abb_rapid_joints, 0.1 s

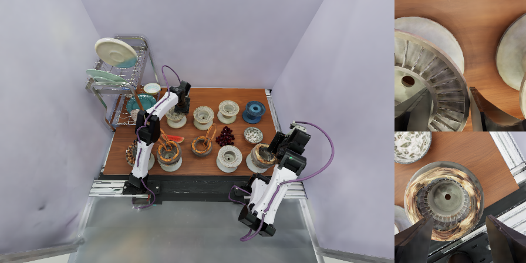R joints -32 37 61 -68 -2 -1, 139 -385 248, 61 -35 -71, -50 -87 0, 57. L joints -25 132 119 -56 -7 -18, 462 97 95, 38 -5 -93, -11 -99 1, 37. Camera -182 5 961, 50 0 -86, 1 -100 1
T_ROB_R: MoveAbsJ [-31.9,37.3,60.6,-68.3,-1.9,-1.3], vmax, fine, tool0;
T_ROB_R: g_MoveTo 56.5;
T_ROB_L: MoveAbsJ [-25.3,131.6,118.9,-55.9,-6.7,-17.6], vmax, fine, tool0;
T_ROB_L: g_MoveTo 37.0;

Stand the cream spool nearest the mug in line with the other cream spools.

T_ROB_R: g_MoveTo 57.0;
T_ROB_L: MoveAbsJ [-24.4,132.1,120.0,-55.7,-8.6,-19.6], vmax, fine, tool0;
T_ROB_L: g_MoveTo 0.0;
